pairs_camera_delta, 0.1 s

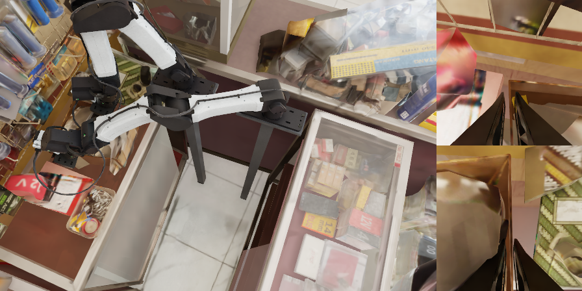R -399 -126 1096, -38 24 89, 30 -88 36, 15. L -528 28 1029, -73 17 66, 13 -92 37, 18. Camera 1049, 0 -38 -92

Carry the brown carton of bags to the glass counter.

R: position x=+9 y=+2 z=+4 rotation rx=+0.0 ry=+1.3 rz=-0.6 grip=-1 | L: position x=+5 y=+7 z=+12 rotation rx=-0.1 ry=+0.9 rz=-1.9 grip=-1
